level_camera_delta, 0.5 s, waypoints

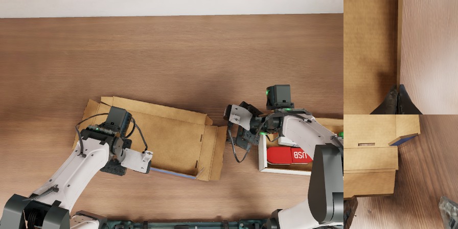R 180 854 275, -59 79 18, 27 -2 96, 90. L -163 849 168, 0 100 0, -21 0 -98, 3. Camera 886, -1 94 35, 100 1 0

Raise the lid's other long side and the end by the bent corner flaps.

R469482507497500503499 L498507496498499501497
